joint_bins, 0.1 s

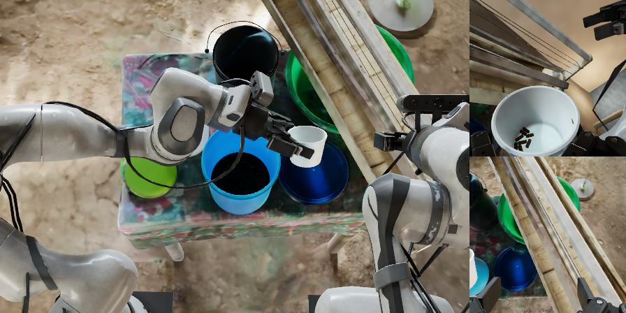R joints -4 -64 -7 -161 -2 125 -10, 346 -332 392, 48 1 -88, 2 -100 -1, 88. L joints -122 -70 90 -143 -2 158 40, 365 -154 285, -26 -91 -32, -74 -3 67, 77. Camera -75 -2 1471, 33 1 -94, 2 -100 0

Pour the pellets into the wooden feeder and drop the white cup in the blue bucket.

128 128 128 128 128 128 128 255 113 129 133 141 120 127 114 107
